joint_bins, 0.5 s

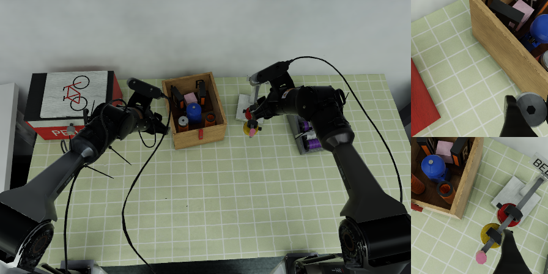R joints 8 90 -76 11 48 -25, 405 -209 225, 49 20 -85, 45 -89 5, 36. L joints -30 99 -75 -1 37 1, 396 86 166, 46 -25 -85, -48 -88 0, 29. Camera -1 -7 909, 41 -6 -91, -5 -100 4

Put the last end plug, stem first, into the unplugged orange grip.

128 128 128 128 128 128 90 113 163 73 130 149 128 47
